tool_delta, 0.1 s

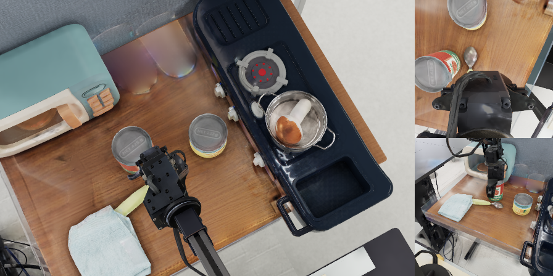R -60 890 138, 2 100 3, 69 1 -72, 38. Camera 992, 0 97 23, 100 0 0

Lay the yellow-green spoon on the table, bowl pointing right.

R470488516500498502501
